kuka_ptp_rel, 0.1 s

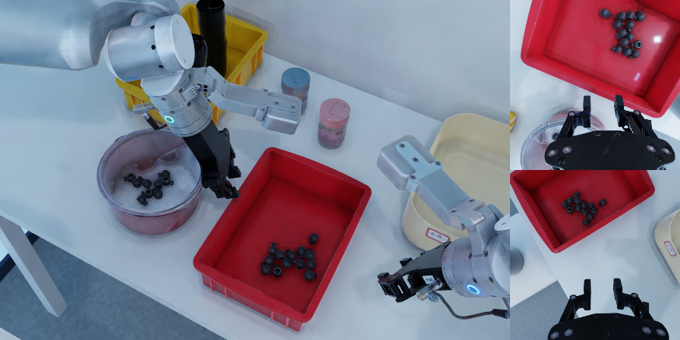R joints 106 77 -103 -109 49 49 53, 402 -245 193, 21 42 -88, 90 -45 0, 27. L joints -95 27 94 -93 -91 68 -1, 444 16 142, 14 -29 -95, -89 -45 0, 27. Camera 33 -265 853, 50 30 -81, 51 -86 0

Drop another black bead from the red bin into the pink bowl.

R: PTP_REL {A1 0.57, A2 2.39, A3 -0.45, A4 1.65, A5 -2.79, A6 -2.01, A7 3.12}
R: GRIP(27.4)
L: PTP_REL {A1 -1.23, A2 -2.28, A3 1.75, A4 1.61, A5 -0.66, A6 -1.13, A7 -0.64}
L: GRIP(27.7)
